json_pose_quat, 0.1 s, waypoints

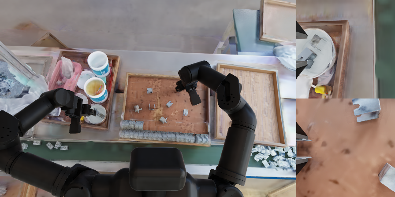R 544 -153 123, 19 6 -98, -42 91 -3, 30. L 365 354 119, 10 -20 -98, -1 98 -20, 38. Camera 47 19 1227, 36 2 -93, 5 -100 0
{"right": {"position": [0.544, -0.153, 0.123], "rotation": [0.102, -0.216, 0.971, 0.008], "gripper": 0.030}, "left": {"position": [0.365, 0.354, 0.119], "rotation": [0.050, -0.011, 0.994, -0.099], "gripper": 0.038}}

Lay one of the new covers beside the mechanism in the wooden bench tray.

{"right": {"position": [0.540, -0.163, 0.153], "rotation": [0.104, -0.216, 0.971, 0.007], "gripper": 0.000}, "left": {"rotation": [0.047, -0.011, 0.994, -0.100]}}
